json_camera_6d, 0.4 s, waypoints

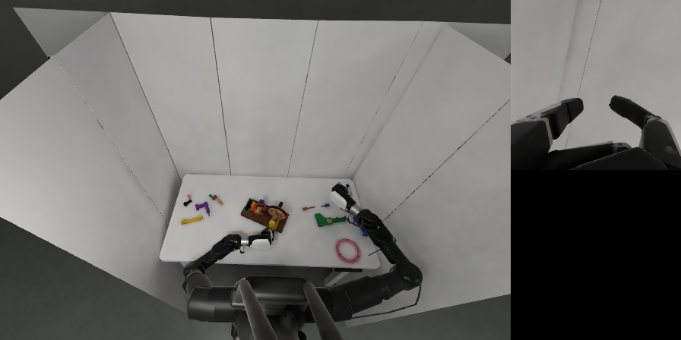R 461 76 1112, 46 -70 55, -86 -18 48, 25, tips -8 127 176, -6 173 177, -9 119 109, -35 125 113, -59 129 105. L 84 346 1218, 46 -50 74, 88 38 -29, 20, tips 7 129 179, 7 172 178, 12 121 112, 39 124 115, 64 129 106. Camera 1200, 1 -64 -77
{"right": {"position": [0.461, 0.076, 1.112], "rotation": [0.237, 0.694, 0.680, -0.857, -0.181, 0.483], "gripper": 0.025, "thumb": [-0.008, 0.127, 0.176], "index": [-0.006, 0.173, 0.177], "middle": [-0.009, 0.119, 0.109], "ring": [-0.035, 0.125, 0.113], "little": [-0.059, 0.129, 0.105]}, "left": {"position": [0.084, 0.346, 1.218], "rotation": [0.136, -0.782, -0.608, 0.880, 0.377, -0.288], "gripper": 0.020, "thumb": [0.007, 0.129, 0.179], "index": [0.007, 0.172, 0.178], "middle": [0.012, 0.121, 0.112], "ring": [0.039, 0.124, 0.115], "little": [0.064, 0.129, 0.106]}}

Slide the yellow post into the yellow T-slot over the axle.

{"right": {"position": [0.460, 0.076, 1.112], "rotation": [0.237, 0.694, 0.680, -0.857, -0.180, 0.483], "gripper": 0.029, "thumb": [-0.008, 0.126, 0.176], "index": [-0.006, 0.173, 0.177], "middle": [-0.009, 0.119, 0.108], "ring": [-0.035, 0.125, 0.113], "little": [-0.059, 0.129, 0.105]}, "left": {"position": [0.086, 0.341, 1.221], "rotation": [0.128, -0.783, -0.608, 0.882, 0.370, -0.292], "gripper": 0.000, "thumb": [0.007, 0.129, 0.179], "index": [0.007, 0.172, 0.178], "middle": [0.012, 0.121, 0.112], "ring": [0.039, 0.124, 0.115], "little": [0.064, 0.129, 0.106]}}
